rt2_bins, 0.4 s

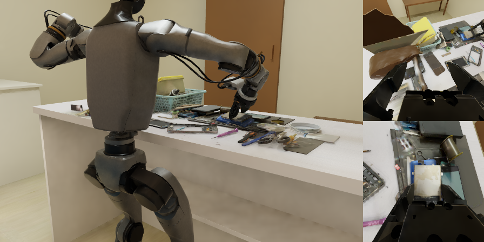R 325 -194 38, 29 51 -81, 96 -20 22, 55. L 163 277 227, 74 -32 -59, -38 -93 2, 82. Camera -566 -657 234, 76 61 -22, 62 -78 0

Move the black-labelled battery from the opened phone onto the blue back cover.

0 128 128 126 127 130 129 31 128 128 128 128 128 128 0
